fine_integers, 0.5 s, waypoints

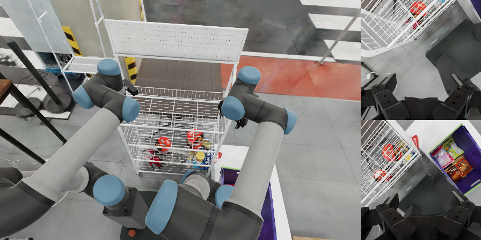R 329 -251 1210, 2 0 -100, -68 -74 -1, 85. L 329 256 1191, -2 3 -100, -66 -75 -1, 85. Camera -196 -40 1943, 57 2 -82, 8 -100 3
32944,-25060,121013,-29172,11380,-217,8500,32889,25623,119109,-29167,10991,501,8497

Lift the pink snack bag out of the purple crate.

31770,-28939,112543,-26989,15361,3701,8500,32889,25623,119109,-29167,10991,501,8497
